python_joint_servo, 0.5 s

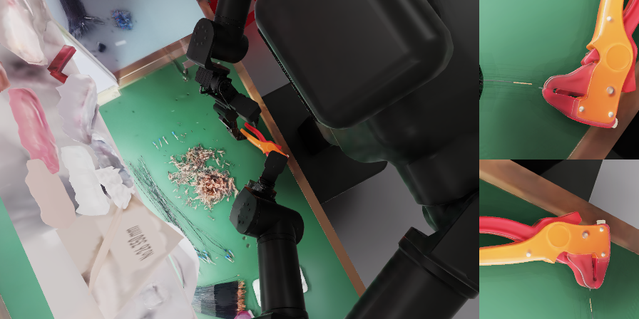R joints 18 -42 37 -114 35 9 59, 113 -86 21, -19 49 -85, 93 36 0, 40. L joints -79 28 -139 -121 7 37 -28, 165 83 26, -17 -13 -98, -60 80 0, 1. Camera 234 77 1001, -5 -10 -99, -89 46 0
right.servo_j([0.312, -0.733, 0.651, -1.987, 0.607, 0.149, 1.022])
right.gripper.move(0.040)
left.servo_j([-1.371, 0.493, -2.428, -2.110, 0.117, 0.647, -0.487])
left.gripper.move(0.001)

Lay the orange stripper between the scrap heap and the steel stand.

right.servo_j([0.344, -0.764, 0.624, -2.039, 0.591, 0.166, 1.024])
right.gripper.move(0.020)
left.servo_j([-1.373, 0.496, -2.427, -2.115, 0.116, 0.653, -0.487])
left.gripper.move(0.000)
